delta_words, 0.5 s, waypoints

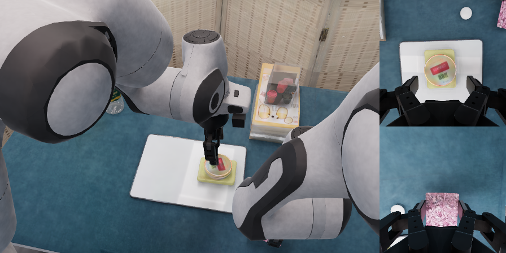R 195 795 403, -1 100 1, -34 1 -94, 50. L 67 732 590, 14 99 -2, -20 0 -98, 75. Camera 851, 0 74 67, 100 0 0

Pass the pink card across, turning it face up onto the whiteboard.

R left 23 up 44 away 22 tipaway 4 ccw 1 tipleft 17 close 40 L left 16 up 24 near 12 tipnear 4 cw 1 tipright 19 open 1
